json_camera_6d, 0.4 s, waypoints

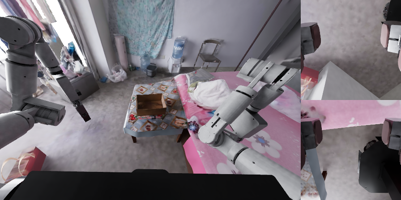R 449 249 635, -1 73 68, -3 68 -73, 101. L -430 94 630, 0 77 63, 73 43 -53, 102. Base. Camera 894, 0 -71 -70
{"right": {"position": [0.449, 0.249, 0.635], "rotation": [0.999, 0.030, -0.013, -0.030, 0.683, -0.730], "gripper": 0.101}, "left": {"position": [-0.430, 0.094, 0.630], "rotation": [0.688, -0.460, 0.561, 0.726, 0.434, -0.534], "gripper": 0.102}, "base": [0.000, 0.000, 0.000]}

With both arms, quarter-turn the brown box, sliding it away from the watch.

{"right": {"position": [0.449, 0.249, 0.635], "rotation": [0.999, 0.030, -0.013, -0.030, 0.683, -0.730], "gripper": 0.101}, "left": {"position": [-0.430, 0.094, 0.630], "rotation": [0.688, -0.460, 0.561, 0.726, 0.434, -0.534], "gripper": 0.102}, "base": [0.020, -0.001, 0.006]}
